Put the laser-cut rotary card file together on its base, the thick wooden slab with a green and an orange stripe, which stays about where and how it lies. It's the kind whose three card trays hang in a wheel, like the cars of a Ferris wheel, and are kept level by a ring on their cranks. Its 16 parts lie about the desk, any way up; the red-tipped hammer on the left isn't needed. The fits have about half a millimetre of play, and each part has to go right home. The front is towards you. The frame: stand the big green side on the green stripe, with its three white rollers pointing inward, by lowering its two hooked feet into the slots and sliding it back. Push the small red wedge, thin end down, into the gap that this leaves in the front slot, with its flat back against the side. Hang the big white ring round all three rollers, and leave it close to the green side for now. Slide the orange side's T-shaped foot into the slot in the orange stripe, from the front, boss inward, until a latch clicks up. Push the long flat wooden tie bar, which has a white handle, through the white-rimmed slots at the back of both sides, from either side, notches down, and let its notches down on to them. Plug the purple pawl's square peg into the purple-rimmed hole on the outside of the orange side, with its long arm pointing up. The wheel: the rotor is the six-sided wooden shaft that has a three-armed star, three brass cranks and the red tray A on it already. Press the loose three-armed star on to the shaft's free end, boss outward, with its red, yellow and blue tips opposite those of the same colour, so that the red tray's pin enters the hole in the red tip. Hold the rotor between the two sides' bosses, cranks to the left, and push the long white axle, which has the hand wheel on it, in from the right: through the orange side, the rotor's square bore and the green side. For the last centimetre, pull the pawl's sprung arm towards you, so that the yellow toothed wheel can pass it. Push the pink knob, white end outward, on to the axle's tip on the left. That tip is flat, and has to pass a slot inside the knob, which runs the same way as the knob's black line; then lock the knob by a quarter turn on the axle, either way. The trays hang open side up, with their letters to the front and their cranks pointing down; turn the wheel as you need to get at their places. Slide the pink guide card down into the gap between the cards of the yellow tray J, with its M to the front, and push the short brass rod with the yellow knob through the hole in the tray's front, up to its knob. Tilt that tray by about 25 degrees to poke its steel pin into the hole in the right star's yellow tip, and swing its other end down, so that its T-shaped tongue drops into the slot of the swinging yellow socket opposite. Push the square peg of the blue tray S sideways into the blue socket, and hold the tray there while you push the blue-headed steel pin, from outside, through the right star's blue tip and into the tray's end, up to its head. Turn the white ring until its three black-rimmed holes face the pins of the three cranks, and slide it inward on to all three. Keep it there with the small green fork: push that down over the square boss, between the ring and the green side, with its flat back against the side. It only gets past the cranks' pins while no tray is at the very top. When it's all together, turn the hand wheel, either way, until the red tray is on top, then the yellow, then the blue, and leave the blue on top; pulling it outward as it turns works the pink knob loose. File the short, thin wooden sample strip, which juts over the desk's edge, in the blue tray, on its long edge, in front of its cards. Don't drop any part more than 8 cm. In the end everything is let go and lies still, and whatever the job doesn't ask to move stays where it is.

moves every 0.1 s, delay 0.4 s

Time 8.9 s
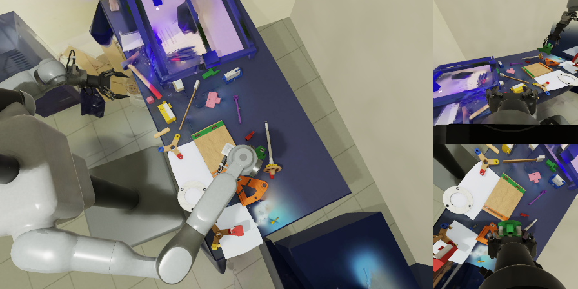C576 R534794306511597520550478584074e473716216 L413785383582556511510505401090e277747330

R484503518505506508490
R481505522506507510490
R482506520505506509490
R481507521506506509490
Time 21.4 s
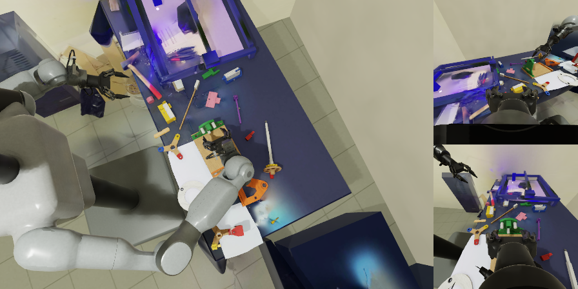C576 R500802337467570563588498548076e469733218 L413785383582556511510505401090e277747330

R513507500497489485500
R512508500497489484500
R511507500497489484500
R510507500498488485500
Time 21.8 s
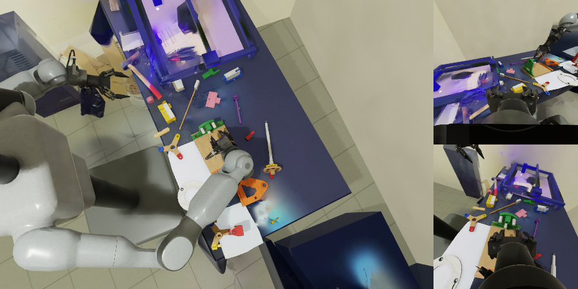C576 R504805337473579556577483562035e470730221 L413785383582556511510505401090e277747330

R511507500498488485500
R511508499497488484500
R510507501497488484500
R510507501497488485500
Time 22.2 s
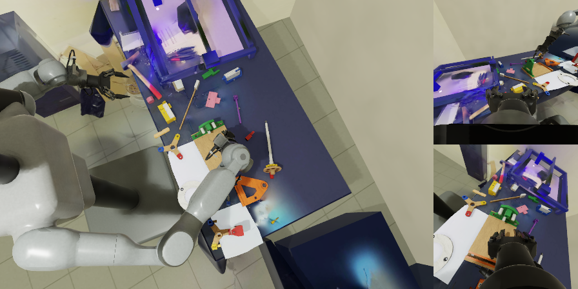C576 R509809336484586548558468575034e472726223 L413785383582556511510505401090e277747330

R510507500497488485500
R510507500497488485500
R509507500497488485500
R510508499497489484500
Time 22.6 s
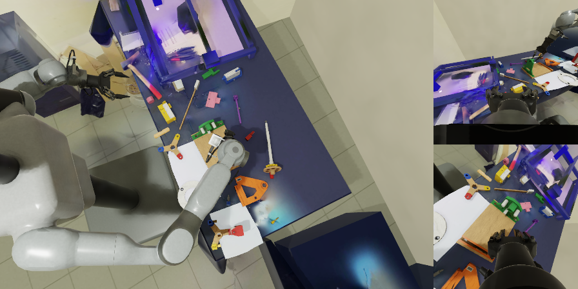C576 R514812336495590543539462584034e472724224 L413785383582556511510505401090e277747330

R510508499497488484500
R510508498497488485500
R511508498497489485500
R510508498497489485500
